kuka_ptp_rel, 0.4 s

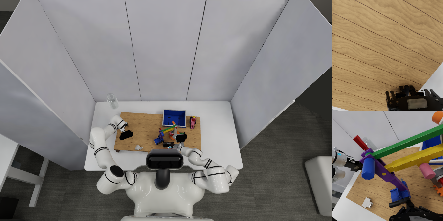R joints 8 106 -134 -105 -158 -40 224, 319 -2 156, 47 57 -67, 31 -82 -48, 0. L joints -56 -83 156 53 -67 -45 -244, 472 323 105, 33 14 -93, -40 92 0, 18. Camera -162 13 1510, 48 -2 -87, -1 -100 2

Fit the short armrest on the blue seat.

R: PTP_REL {A1 0.01, A2 -0.03, A3 -0.01, A4 0.06, A5 0.14, A6 0.11, A7 -0.11}
L: PTP_REL {A1 -0.01, A2 -0.23, A3 0.04, A4 -0.34, A5 -0.14, A6 -0.05, A7 0.23}
L: GRIP(0.0)
